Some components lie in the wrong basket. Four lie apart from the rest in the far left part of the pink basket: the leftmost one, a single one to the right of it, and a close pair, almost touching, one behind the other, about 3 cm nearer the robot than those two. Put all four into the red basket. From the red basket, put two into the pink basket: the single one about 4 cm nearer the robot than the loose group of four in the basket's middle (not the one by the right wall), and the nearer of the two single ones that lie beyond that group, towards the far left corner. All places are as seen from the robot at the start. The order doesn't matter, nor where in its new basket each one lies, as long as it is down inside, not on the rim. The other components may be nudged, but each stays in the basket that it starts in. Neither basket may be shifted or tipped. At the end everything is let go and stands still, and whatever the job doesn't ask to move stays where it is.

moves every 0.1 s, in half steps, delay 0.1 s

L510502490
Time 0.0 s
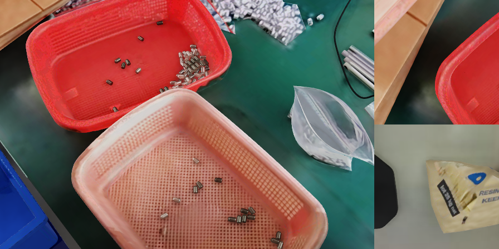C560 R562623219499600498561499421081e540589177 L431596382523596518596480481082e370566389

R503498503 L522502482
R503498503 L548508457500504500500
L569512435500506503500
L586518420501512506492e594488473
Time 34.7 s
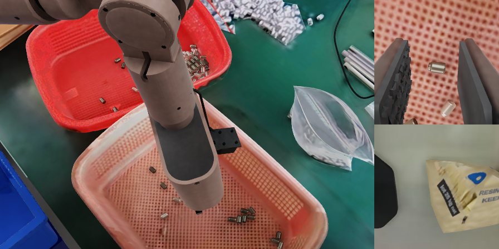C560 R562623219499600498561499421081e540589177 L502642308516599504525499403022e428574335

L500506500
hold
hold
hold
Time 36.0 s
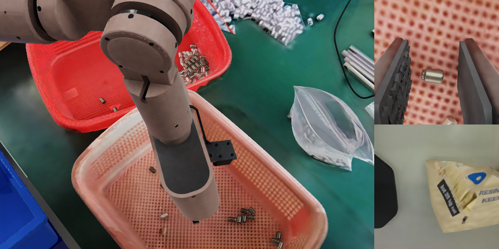C560 R562623219499600498561499421081e540589177 L501649307516599504525500403022e426577334

L498502499500500500495
L498500499500500500493
L501500498500500500493
L500500500500500500493
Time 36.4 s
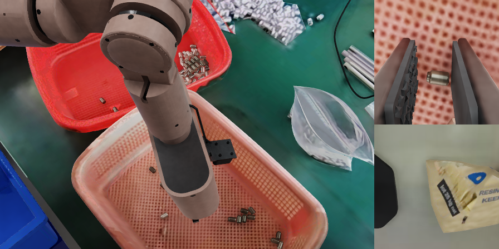C560 R562623219499600498561499421081e540589177 L501649307516599504525500403013e426578333

L500500500500500500495
L500500500500500500495
L500500500500500500495
L500500500500500500495
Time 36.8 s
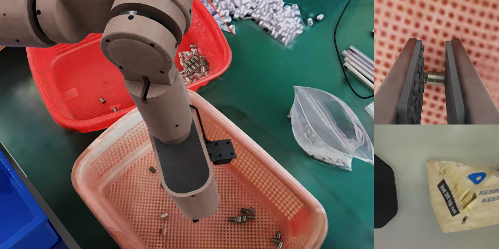C560 R562623219499600498561499421081e540589177 L501649308516599504525500403009e426578333

L500484500500500500506
L500466500
L497430510
L496394520
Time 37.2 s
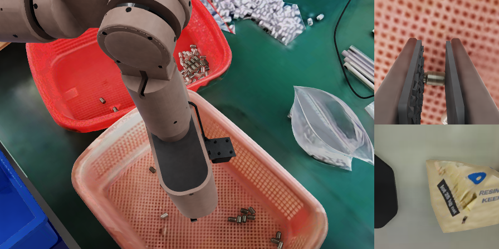C560 R562623219499600498561499421081e540589177 L500644307515599504524500403009e427576335

L492396561501492498500
L486410597501486496500
L477444623502476494500
L475468629504470493500e459490585
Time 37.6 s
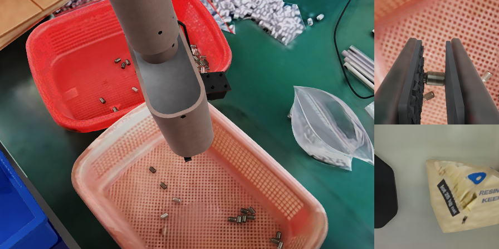C560 R562623219499600498561499421081e540589177 L498624324518598506534500406009e425569347

L472492629504468493500e451500579
L472506629504468493500
L472536629504474495500
L471558624503482497500
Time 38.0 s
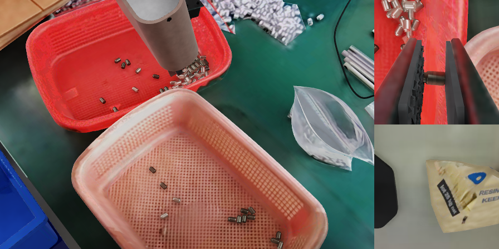C560 R562623219499600498561499421081e540589177 L493625349521597513553500415009e415571360

L479576583501490498500
L486588545
L495566516
L496544505
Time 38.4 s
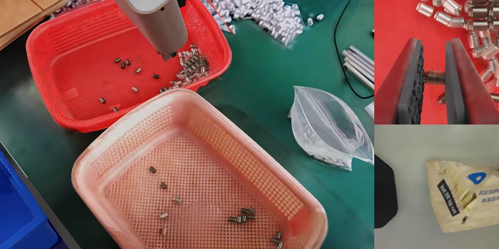C560 R562623219499600498561499421081e540589177 L490641361520597514557500418009e407577364

L500524500
L498514499
L500510500500500500514
L500510500500500500513
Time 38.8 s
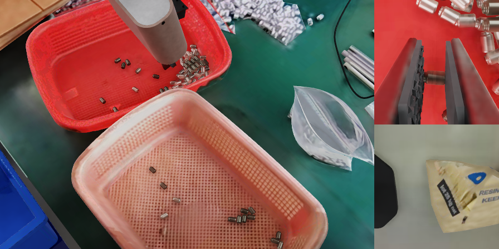C560 R562623219499600498561499421081e540589177 L490644361521597514557500418013e406579364

L500506500500500500505
hold
hold
hold
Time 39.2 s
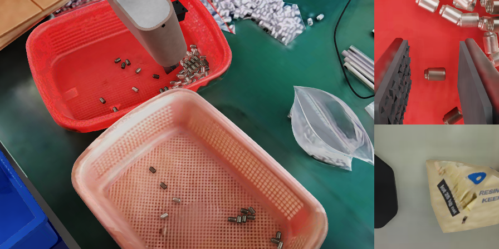C560 R562623219499600498561499421081e540589177 L490645361521597514557500418022e406579364

hold
L500484500
L499470502
L499436502500500500505
L500408503500500500505
L499386507501500498540
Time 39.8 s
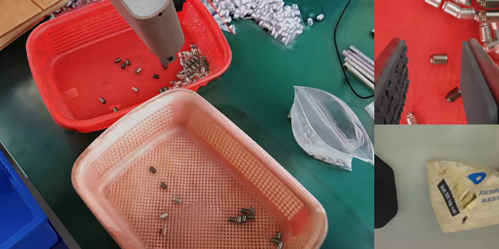C560 R562623219499600498561499421081e540589177 L489634361519597514556501417026e408574365

L497380510501500498540
L497404510500500500531
L496432507498500499516
L498460506500500497506
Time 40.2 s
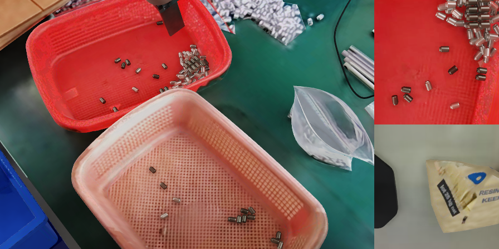C560 R562623219499600498561499421081e540589177 L488614363520597514556500417081e411565368

L498480506
L499490502
L499496502
hold
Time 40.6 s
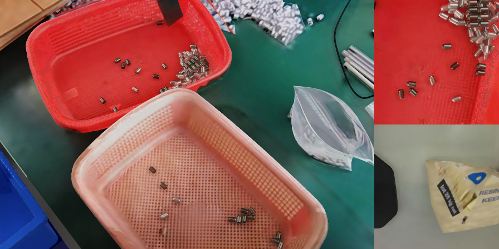C560 R562623219499600498561499421081e540589177 L488612364521597514556500417081e411564369

hold
hold
hold
hold
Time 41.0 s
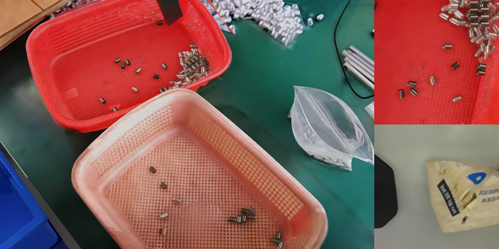C560 R562623219499600498561499421081e540589177 L488612364521597514556500417081e411564369

hold
hold
hold
hold
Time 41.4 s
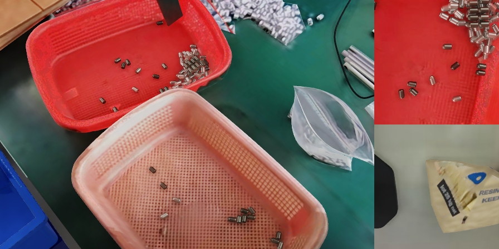C560 R562623219499600498561499421081e540589177 L488612364521597514556500417081e411564369

hold
hold
hold
hold
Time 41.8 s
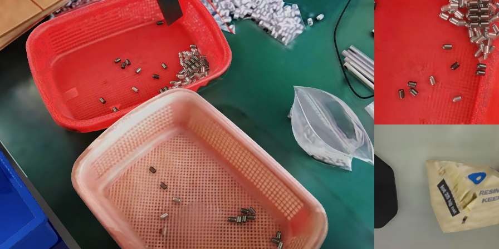C560 R562623219499600498561499421081e540589177 L488612364521597514556500417081e411564369

done
